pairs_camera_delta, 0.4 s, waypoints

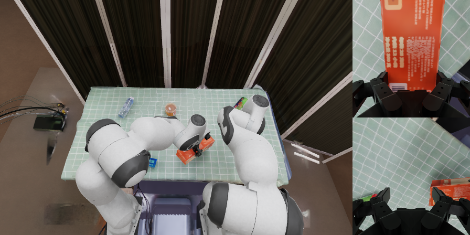R 317 84 1056, -6 46 89, -86 43 -28, 78. L 89 189 1138, -3 54 84, 60 68 -42, 77. Camera 1181, 2 -52 -85

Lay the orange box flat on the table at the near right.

R: position x=+57 y=-10 z=-14 rotation rx=-3.3 ry=+3.7 rz=+5.0 | L: position x=+22 y=+24 z=+38 rotation rx=+1.6 ry=+0.1 rz=+0.1 grip=-40
